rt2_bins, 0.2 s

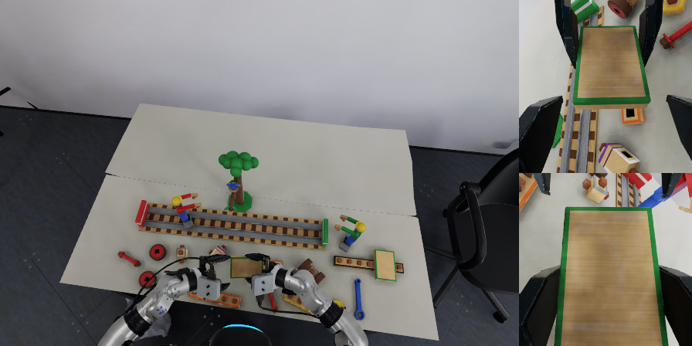R 272 16 113, 29 86 -43, 79 4 61, 63. L 250 76 134, 41 -76 -50, -79 -3 -61, 77. Camera 49 -21 1073, 49 3 -87, 9 -100 1

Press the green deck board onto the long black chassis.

0 128 128 128 128 128 128 188 128 129 129 128 128 128 15
